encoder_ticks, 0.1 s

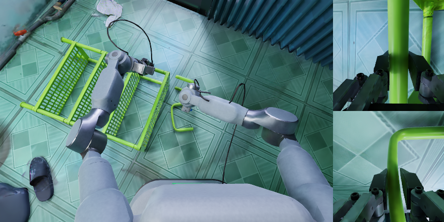R joints -15 77 -57 66 -70 -3 -68, 560 -67 104, 48 -21 -85, 37 93 -2, 17. L joints 19 -62 12 -50 34 -21 52, 663 178 174, 35 -42 -84, -81 31 -50, 22. Camera 159 103 1103, 26 0 -97, -1 -100 0
1883,2923,1400,2800,1251,2017,1274,17,2262,1338,2189,1482,2432,1811,2640,22

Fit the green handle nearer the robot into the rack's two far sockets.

1886,2954,1400,2774,1247,2017,1277,0,2262,1338,2189,1482,2432,1811,2640,0
